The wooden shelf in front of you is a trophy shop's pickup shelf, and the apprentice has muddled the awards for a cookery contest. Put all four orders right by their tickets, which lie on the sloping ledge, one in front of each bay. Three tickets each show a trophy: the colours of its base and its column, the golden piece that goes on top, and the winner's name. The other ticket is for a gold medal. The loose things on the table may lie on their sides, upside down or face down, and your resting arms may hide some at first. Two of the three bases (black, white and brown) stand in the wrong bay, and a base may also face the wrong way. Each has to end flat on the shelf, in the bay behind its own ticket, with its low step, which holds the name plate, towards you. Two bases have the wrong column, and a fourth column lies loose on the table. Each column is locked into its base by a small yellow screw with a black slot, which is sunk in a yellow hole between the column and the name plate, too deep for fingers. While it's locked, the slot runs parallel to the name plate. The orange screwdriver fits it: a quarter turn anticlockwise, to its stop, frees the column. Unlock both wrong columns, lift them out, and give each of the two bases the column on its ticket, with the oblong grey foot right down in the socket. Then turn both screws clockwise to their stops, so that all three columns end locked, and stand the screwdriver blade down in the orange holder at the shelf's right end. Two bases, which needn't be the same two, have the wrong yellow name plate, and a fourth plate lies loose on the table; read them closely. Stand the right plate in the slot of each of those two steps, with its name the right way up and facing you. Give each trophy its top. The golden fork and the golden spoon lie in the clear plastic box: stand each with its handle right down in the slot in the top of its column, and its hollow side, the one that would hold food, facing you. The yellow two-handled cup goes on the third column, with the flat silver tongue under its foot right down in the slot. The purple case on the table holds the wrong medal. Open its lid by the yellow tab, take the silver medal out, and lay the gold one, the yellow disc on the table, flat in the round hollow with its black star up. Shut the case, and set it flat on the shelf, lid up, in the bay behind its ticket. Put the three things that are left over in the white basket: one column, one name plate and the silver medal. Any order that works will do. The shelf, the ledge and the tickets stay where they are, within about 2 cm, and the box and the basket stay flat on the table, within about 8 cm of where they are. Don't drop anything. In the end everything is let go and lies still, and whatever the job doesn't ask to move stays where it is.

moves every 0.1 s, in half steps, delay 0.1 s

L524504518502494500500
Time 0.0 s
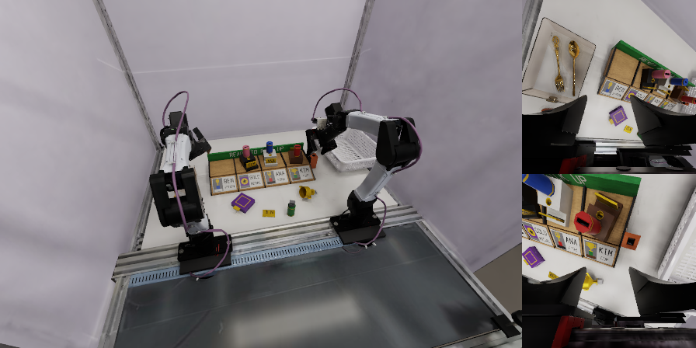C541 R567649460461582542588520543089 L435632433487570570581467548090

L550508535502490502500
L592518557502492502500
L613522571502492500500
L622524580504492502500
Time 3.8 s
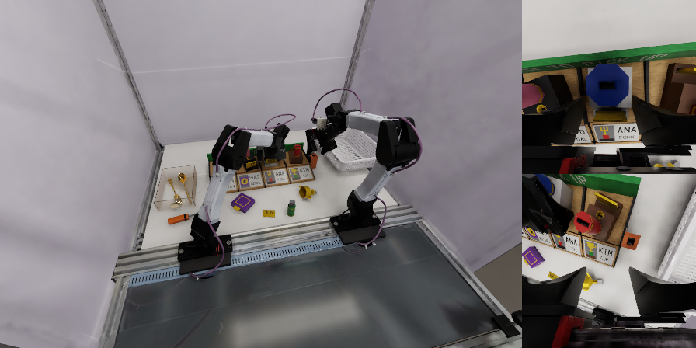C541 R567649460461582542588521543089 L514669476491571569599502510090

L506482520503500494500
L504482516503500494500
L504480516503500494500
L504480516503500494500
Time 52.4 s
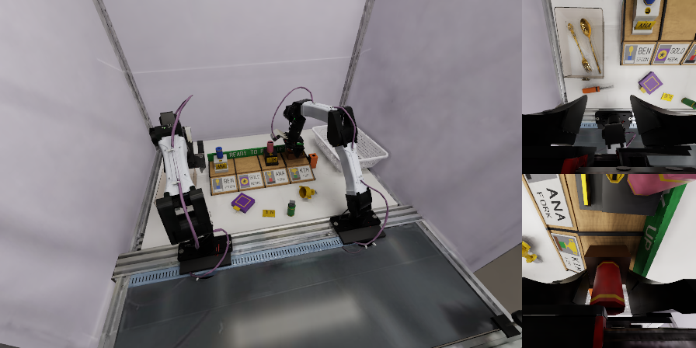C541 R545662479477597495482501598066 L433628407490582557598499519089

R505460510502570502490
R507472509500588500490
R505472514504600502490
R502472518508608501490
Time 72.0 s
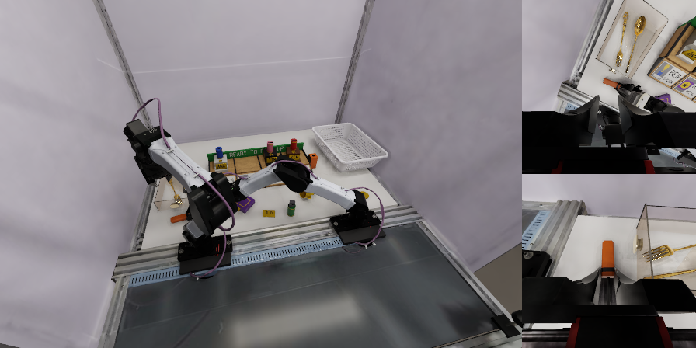C541 R424678392408530474474502596026 L410628394464581545578500562039

R566368554492540519490
R571356571487554529490
R571348590483566536490
R567358610476582547490
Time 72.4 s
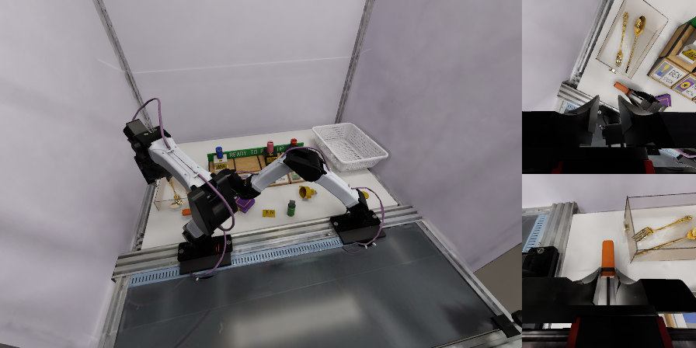C541 R436671396405530489490504599026 L410628394464581545578500562039

R561370627471592551490
R559386635467600553490
R562398639465602554490
R564400638467602553490
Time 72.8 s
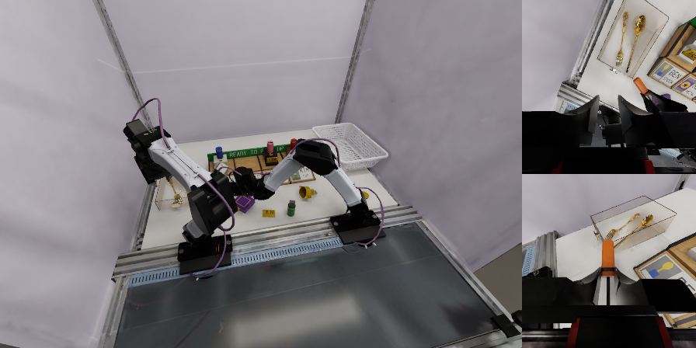C541 R445664409405518524527516595026 L410628394464581545578500562039

R565400632469598555490
R562400621475588551490
R561408611476580547490
R551416591482564540490
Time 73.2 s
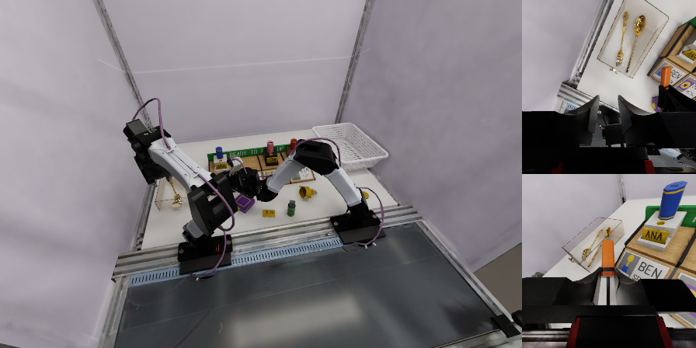C541 R453659424421508561560533573026 L410628394464581545578500562039

R544422576485554536490
R530424557491538529490
R518424544493528527490
R509424533496520522490
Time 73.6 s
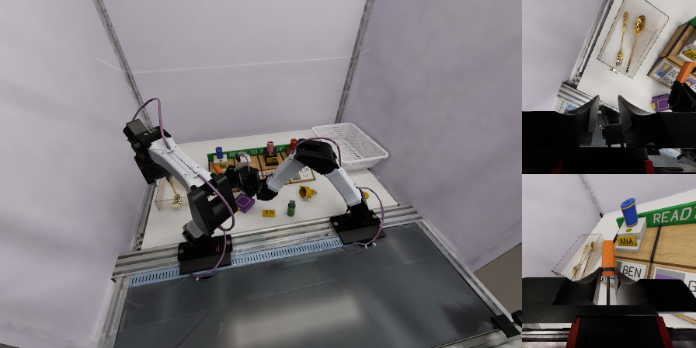C541 R458657433437506577572543555026 L410628394464581545578500562039

R503426526498514520490
R500430522500510518490
R500434518500506516490
R500436518501506514490
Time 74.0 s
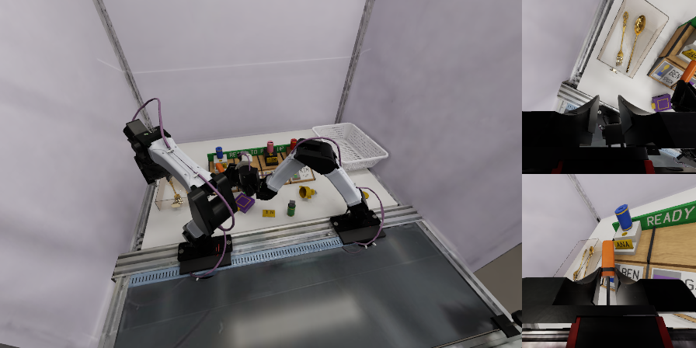C541 R459656434441505580573546551026 L410628394464581545578500562039

R500436516501504514490
R500440516501504512490
R499456512501502508490
R500482504
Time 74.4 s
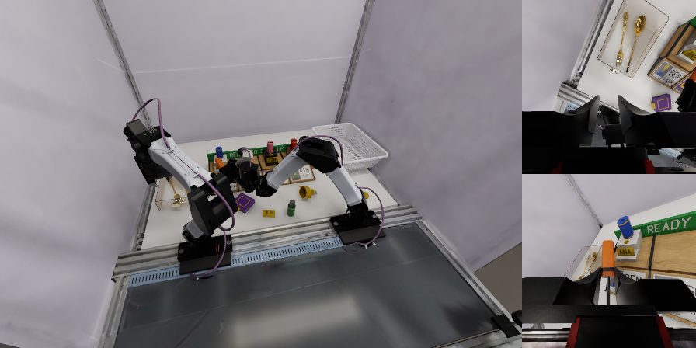C541 R459646437442500582570551550026 L410628394464581545578500562039

R500510498
R500526496499500492490
R502524498499500494490
R502522498
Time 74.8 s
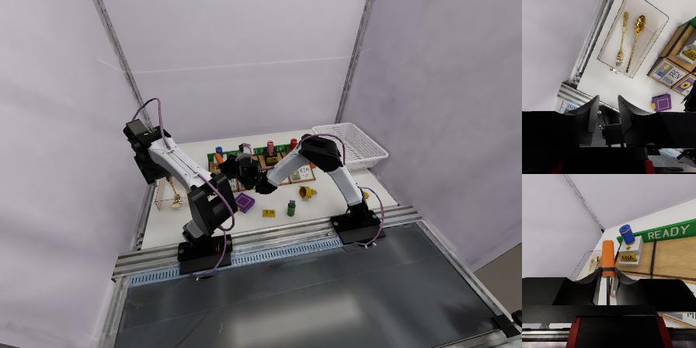C541 R459645437443500582570551549026 L410628394464581545578500562039

R500520500
R500520500
R500518500
R500518500
R500518500
R500518500
R502512500
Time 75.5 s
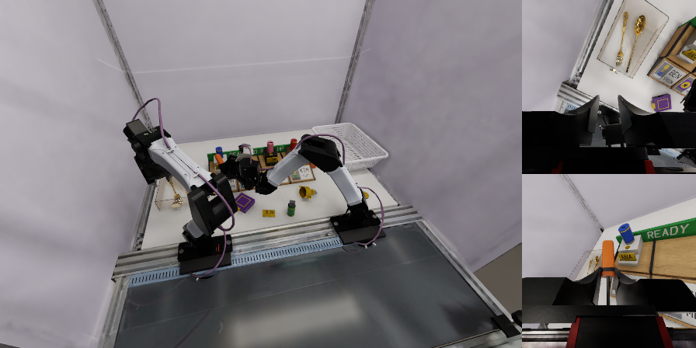C541 R459647437443500582571551549026 L410628394464581545578500562039

R502506500
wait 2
L529508531506512479500
L558514561514526460500
L588524598520540440500
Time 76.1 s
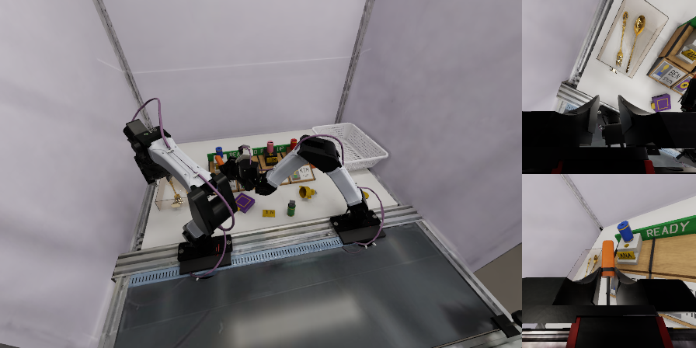C541 R459647437443501582571550549026 L412629396468582547579496561039

L612526622525552425500
L626526634528558415500
R500496500 L628522640531558411500
R500494500 L626516636532556413500
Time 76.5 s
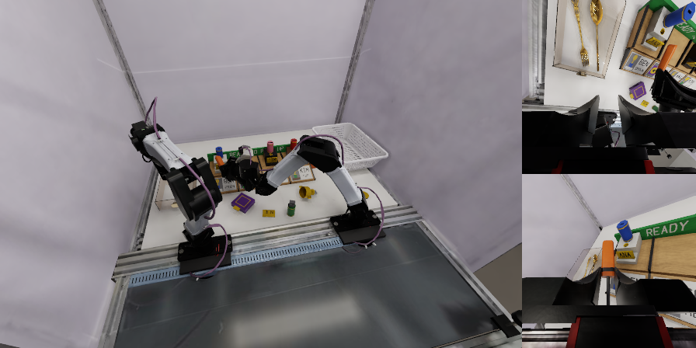C541 R459648437443501582571550549026 L424636411506584554584467543039

R500496500 L623516629530554415500
R500496500 L613516610524548421500
L599512593521542430500
L579502569519532444500
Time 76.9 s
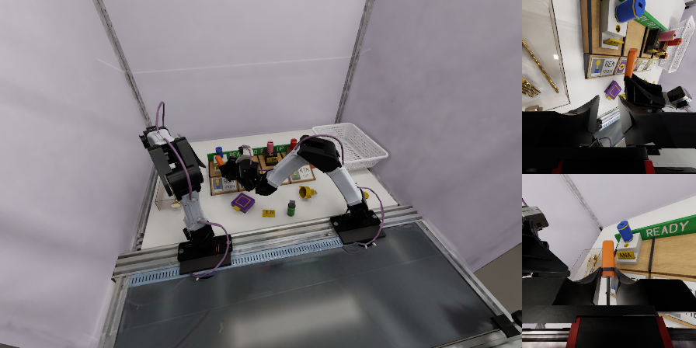C541 R459648437443501582571550549026 L439642428548569554572434520039

L563496550514524454500
L546486536513518467500
L537484527511514473500
L526480520508510479500
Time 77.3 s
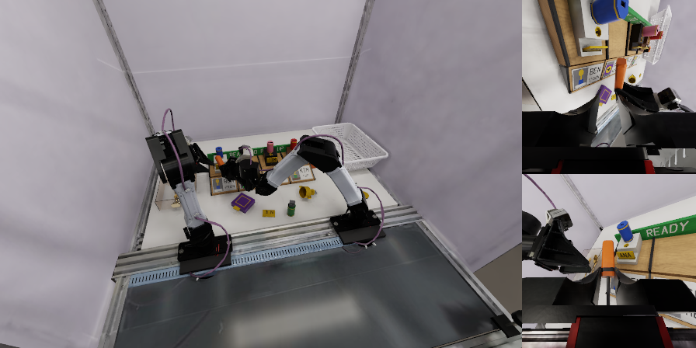C541 R459648437443501582571550549026 L447646435565557550561421511039

L521478514509508485500
L517476510507506487500
L515476509507506489500
L515476507505506489500
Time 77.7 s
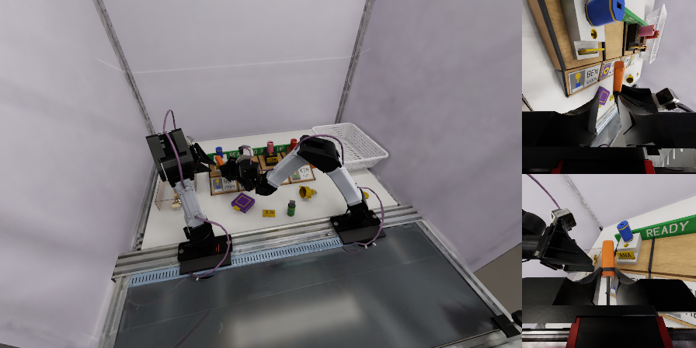C541 R459648437443501582571550549026 L448646437567554550558419509039

L515478507505506489500
L513480505505506489500
L510488499501504492500
L506496495499502494500
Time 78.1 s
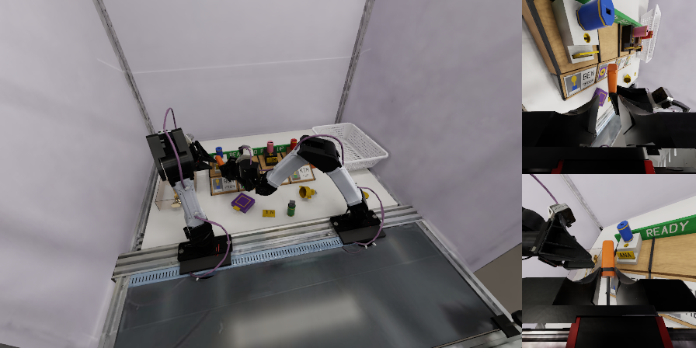C541 R459648437443501582571550549026 L449644438570551550556417506039

L504498496
hold
hold
hold
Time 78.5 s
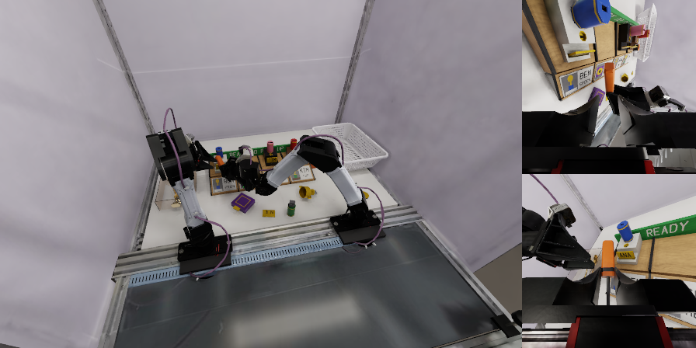C541 R459648437443501582571550549026 L450643438572549550554416506039

hold
hold
L507508513500498502500
L517512527500494504500
L525518532502494504500
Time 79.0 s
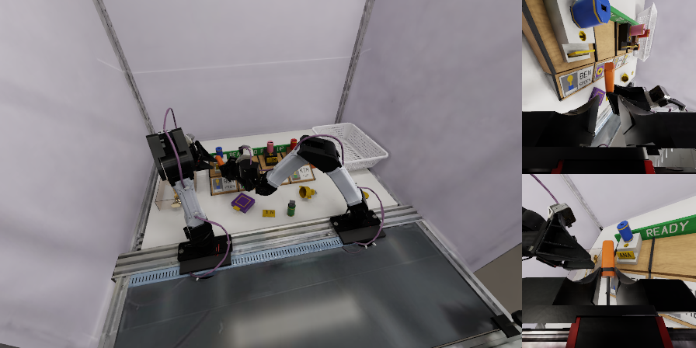C541 R459648437443501582571550549026 L450643438572549549554416505039

L529526529500494504500
L524530524498492504500
L519528526498492504500
L518530522498492504500
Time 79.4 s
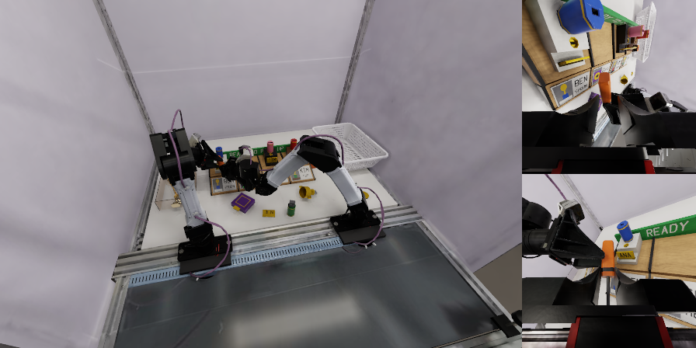C541 R459648437443501582571550549026 L456645442573548549553415504039

L520530518496494504500
L511528511496494504500
L503524508496494504500
L496520504496494504500
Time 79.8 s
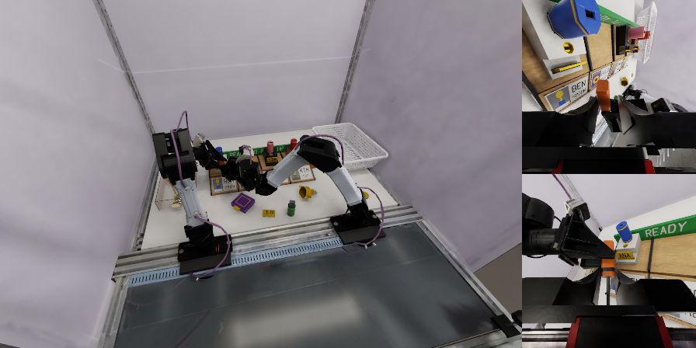C541 R459648437443501583571550549026 L459647444573548549554416503039

R498498496 L496520502496494504500
R498498496 L496520500496494504500
R498498496 L496520500496494504500
R498498496 L496518500496494502500
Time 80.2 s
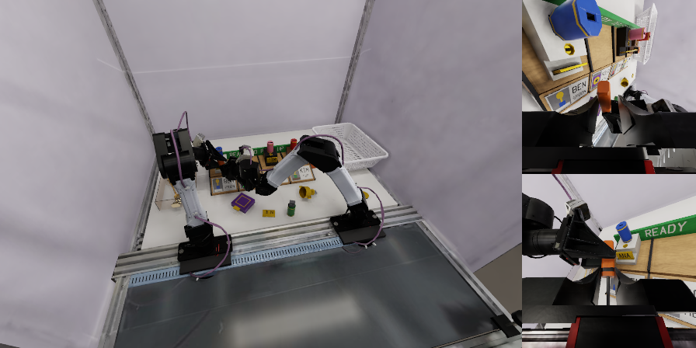C541 R460648437444501583572550548026 L459648444572548550554416504039

R498498498 L496510502
L498504502
hold
hold
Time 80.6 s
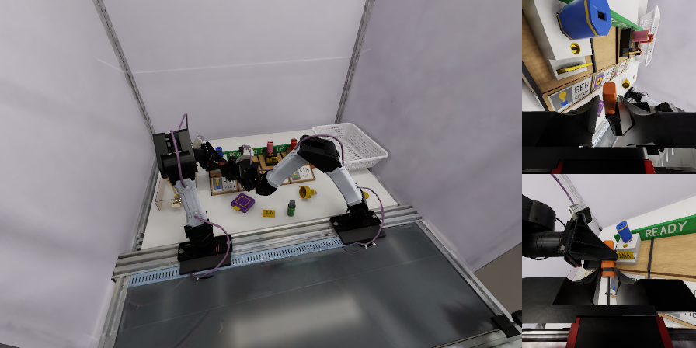C541 R459648437443501582571550549026 L459650445570550551555416506039

hold
hold
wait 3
L500498498500502500462
L500498498500502500461
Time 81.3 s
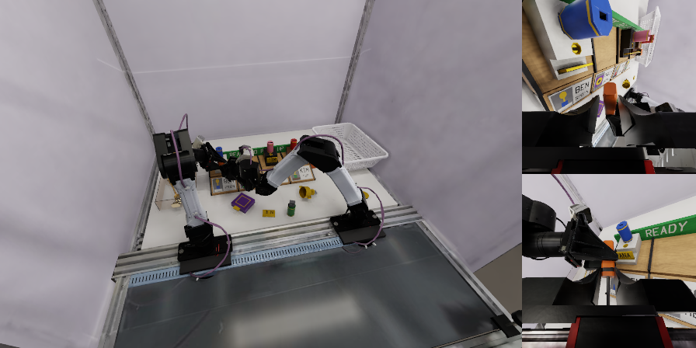C541 R459648437443501582571550549026 L459650444570550551555416507026

L500498498500502500474
L500498498500502500481
L500498498500502500481
L500498498500502500481
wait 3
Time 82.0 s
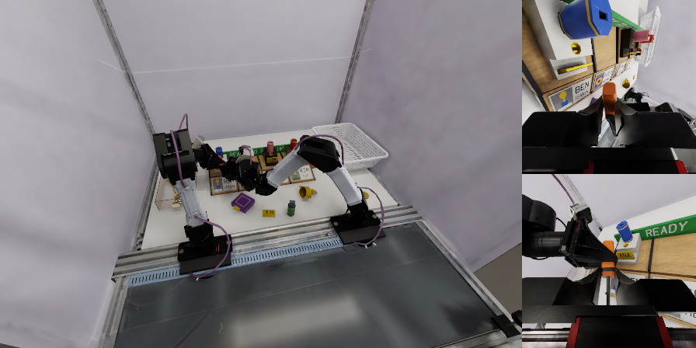C541 R459648437443501582571550549026 L459650444570550551555416506020

hold
hold
hold
hold
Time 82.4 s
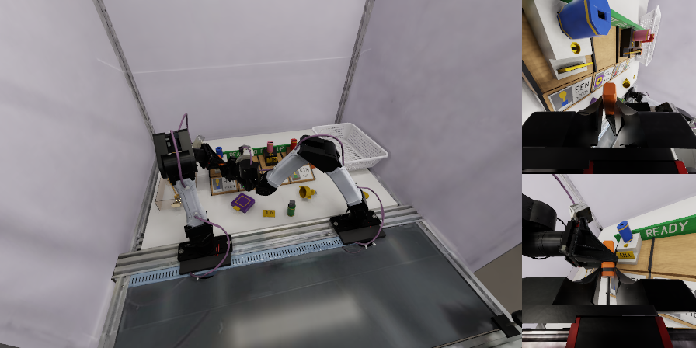C541 R459647437443501582571551549026 L459649444570550550555417506020

hold
R500500500500500498519
R500502500500500498519
R500500500500500498518
L500498504
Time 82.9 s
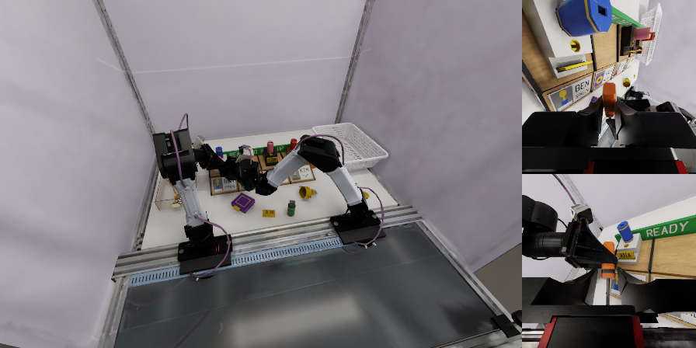C541 R459647437443501582571551549044 L459650443571551549555417506020

R500504500 L499496506
R500506500 L499496508
R498504500 L499496506
L501496506
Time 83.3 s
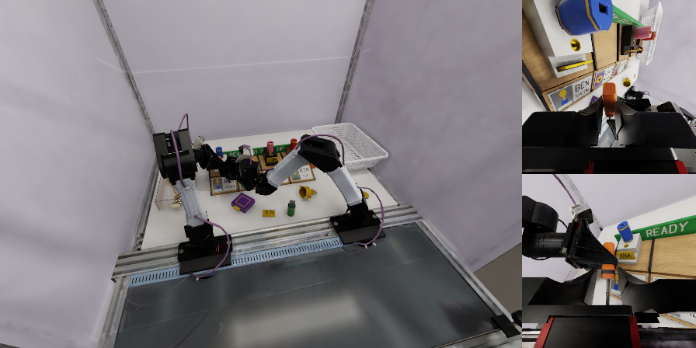C541 R459647437443501582571550549044 L459650443571551549555417506020

L501496506
R498500498 L500496504
R497500494
R515498472500500502500
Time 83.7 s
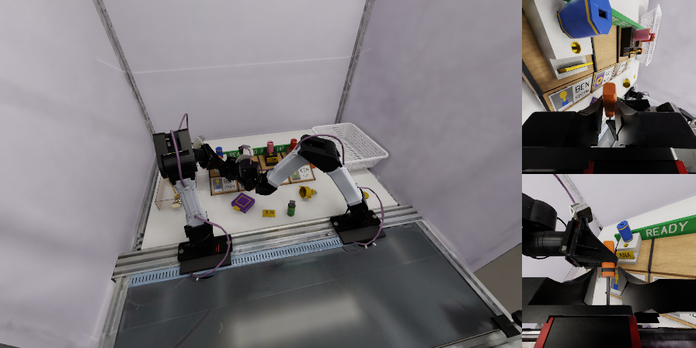C541 R459648437443501582571550549044 L459650444571550550555417506020

R531498451498502504500
R554506436496500496500 L502498502502500500490
R568506433493500493500 L502496504504500500490
R597500460487504487500 L529478525528510501490
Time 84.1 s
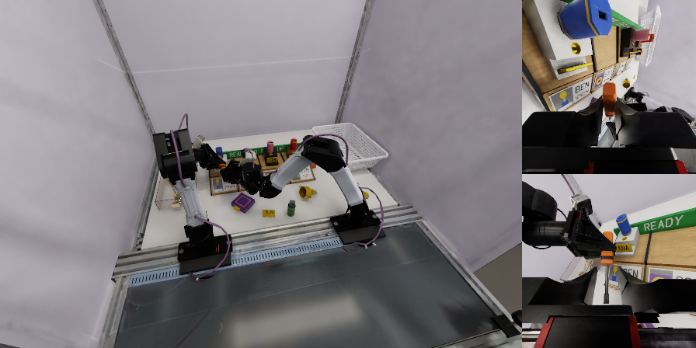C541 R464649430441504581572548550044 L459650444571550550555417506020

R622502490482508478500 L553462545551520503490
R647504508477510470500 L592444557575534505490
R658506513472510465500 L614432559589544503490
R668518514470508459500 L628424558597548505490
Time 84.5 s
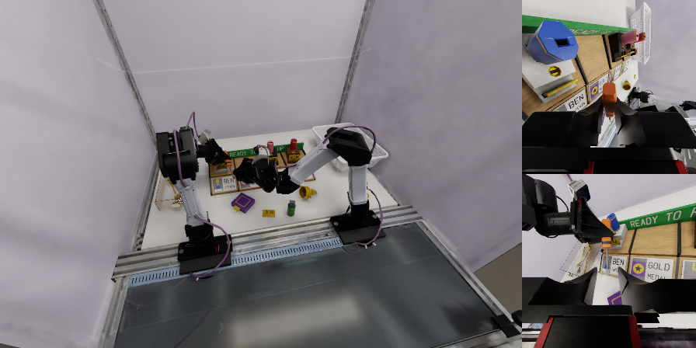C541 R481643427442514580576546547044 L468646450576540552555418483020

R674532509467506453500 L632420559603550504490
R683544502465502449500 L633428561603550504490
R689548500464502443500 L631436564603548502490
R693546497462500443500 L627432570605546502490
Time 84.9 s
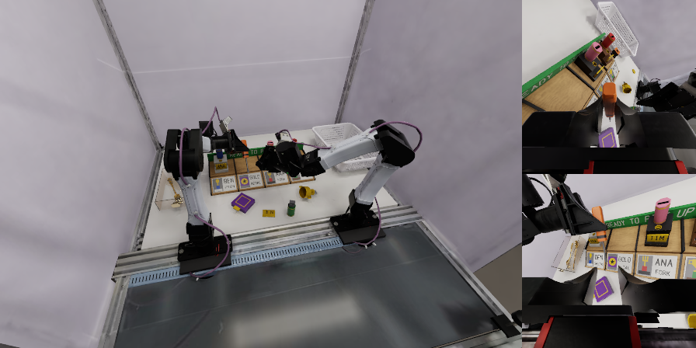C541 R506636430448530580583541539044 L489637457589520541543435437020

R694544495460500442500 L626422572611546501490
R694544491460498442500 L617422569605542502490
R692540487458494442500 L609428564597538501490
R684522486460490444500 L582454554576526499490
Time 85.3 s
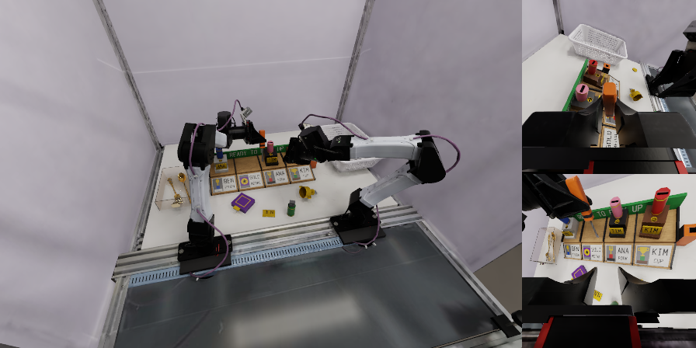C541 R535635433458550576590531530044 L510629467598504521521471407020

R676504487461488448500 L559478548560516498490
R666496488463486451500 L526512542536504498490
R659498486463486455500 L508530539522496500490
R642500488466488461500 L497524530514492501490
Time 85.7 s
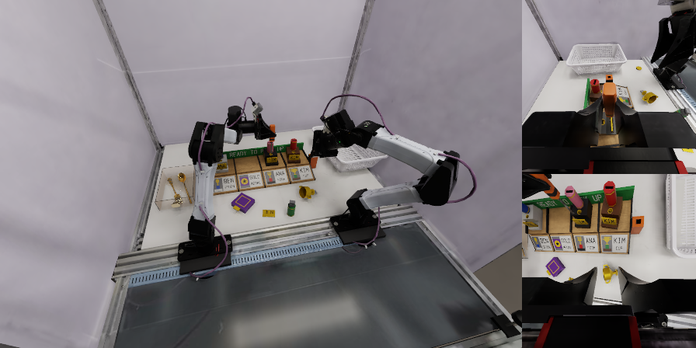C541 R564631436473567569596517522044 L520627471600500508508495400020

R624496492469490467500 L497508526512492499490
R592496493475488474500 L496494522512490499490
R566496500480490480500 L496490520510490499490
R542506500483488486500 L496492522508490499490
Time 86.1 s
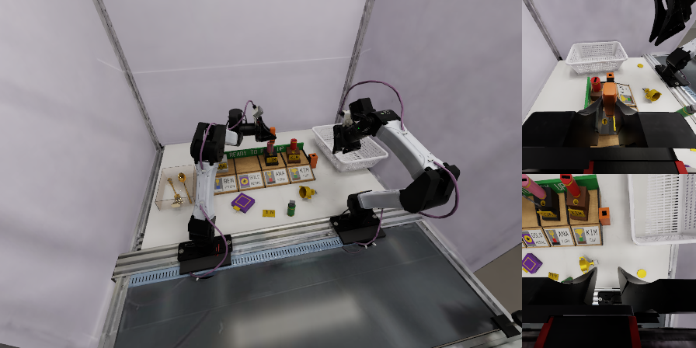C541 R587627436487577563599504516044 L520630472600500507507497400020

R528506503483490490500 L496494522508490499490
R523502506487492491500 L496494520506490499490
R521500510489496493500 L496496517504492500490
R515502511491496495500 L495500515502492500490
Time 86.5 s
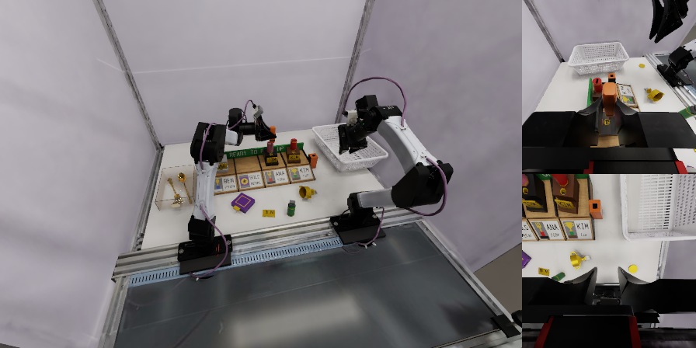C541 R591627435489580559598501518044 L520629473600499508508500400020

R507504509494496497500 L497500510
R501504508494496499500 L497502506
R497502508
R497504510
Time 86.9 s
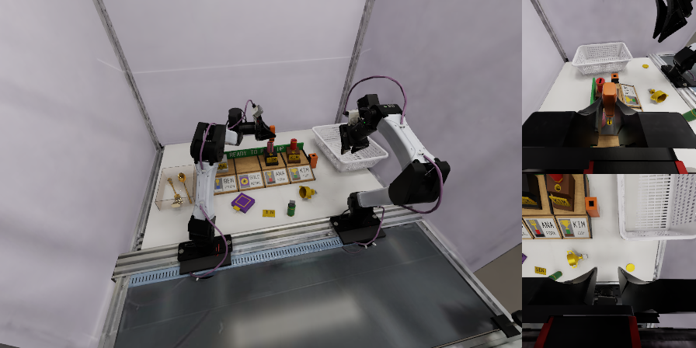C541 R593628435490582557598500518044 L520629475599499511511501401020

R497502510
R499502510
R499502506
hold
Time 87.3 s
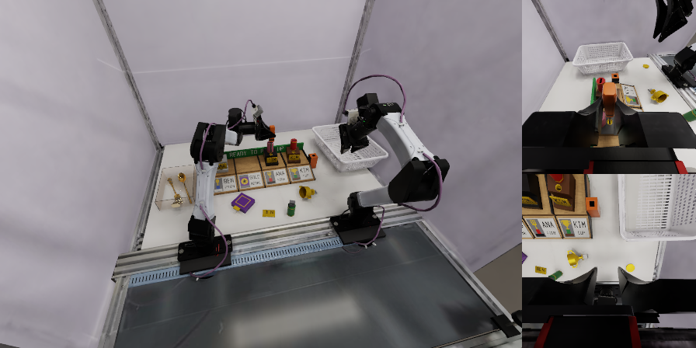C541 R592628437489583555598500519044 L520629475599499511511501401020

hold
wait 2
L500504500500500500490
L498506504502496498490
L496510504
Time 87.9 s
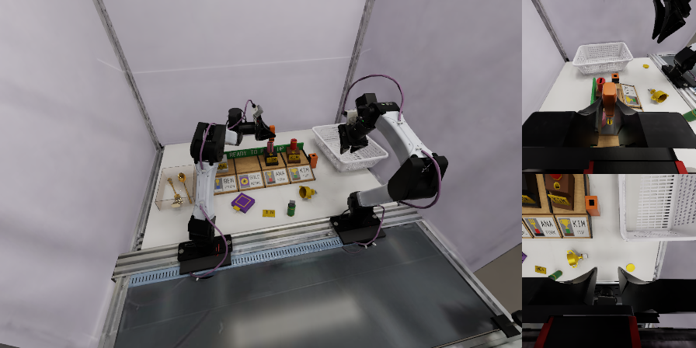C541 R592628437490583555598500519044 L520629475599499511511501401020

L496514504
L496520502
L496526498494496501490
L496526498492496501490
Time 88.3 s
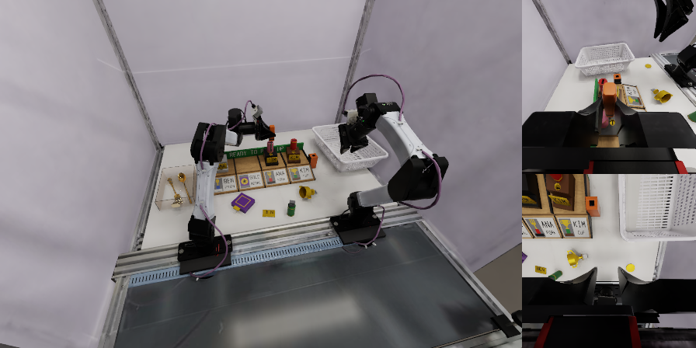C541 R592628437489583555598500519044 L520630476599498512512505401020

L498522496492496501490
L498518498492498501490
L498516498492498501490
L498516496494498501490
L498516496494498501490
L498514496494498501490
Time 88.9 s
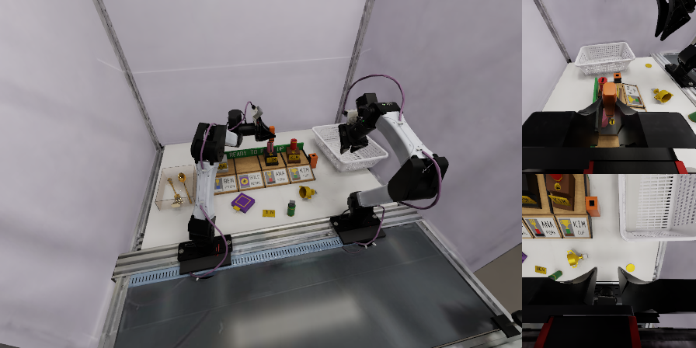C541 R592628437489583555598500519044 L519631476599498512512503401020

L498508498
hold
hold
hold
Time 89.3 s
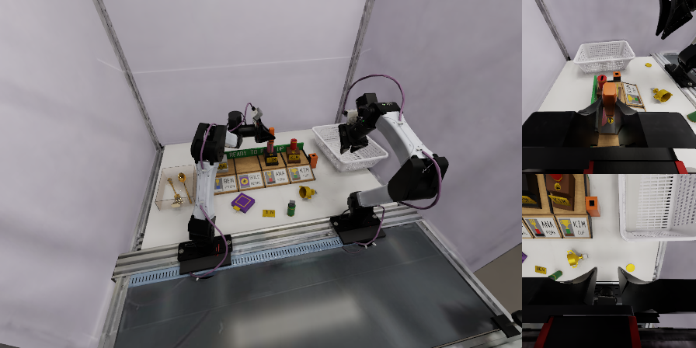C541 R592628437489583555598500519044 L519633476599499513513502401020

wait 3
L504498498
L508498495
L508498495
L508498495
L508494495
